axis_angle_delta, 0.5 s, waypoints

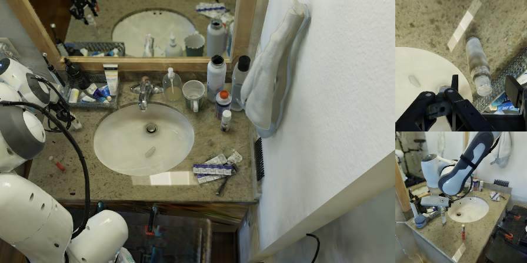R 535 257 120, 13 -20 -97, 83 55 0, 60. Camera -65 -288 1186, 46 4 -89, 7 -100 -1

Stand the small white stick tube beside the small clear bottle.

position: 0.2 -2.8 5.6; rotation: -0.92 -0.39 -0.02 0.7
